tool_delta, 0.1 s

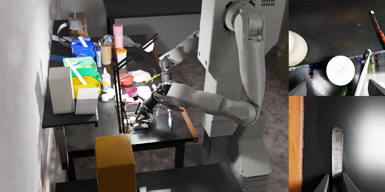R 151 1117 1874, 13 89 -43, -98 6 -18, 14. L -40 1086 1622, -67 74 -3, -4 1 100, 65. Camera 1131, 0 51 86, 100 0 0

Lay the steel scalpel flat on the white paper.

R499502501499499500489 L507502516499500500499
